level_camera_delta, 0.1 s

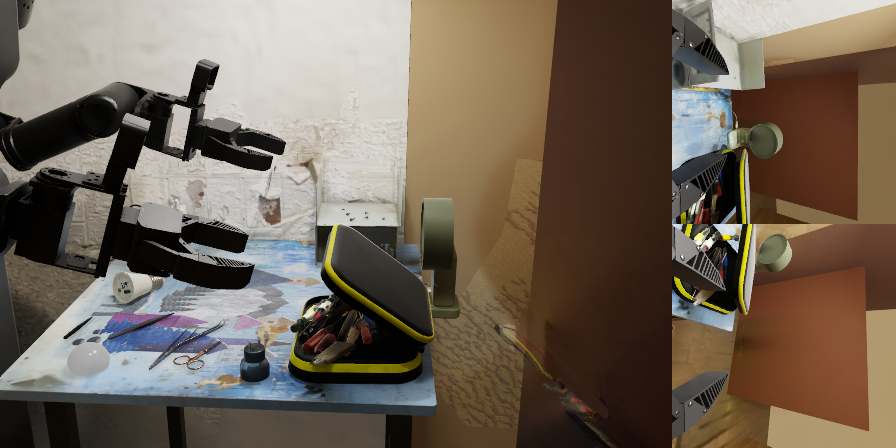R -87 302 759, 94 30 17, 18 1 -98, 94. L -88 289 1213, 95 26 -14, -15 2 -99, 94. Camera 515, 0 32 95, 100 0 0

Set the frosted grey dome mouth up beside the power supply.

R492502501500496501479 L497500504504503493461
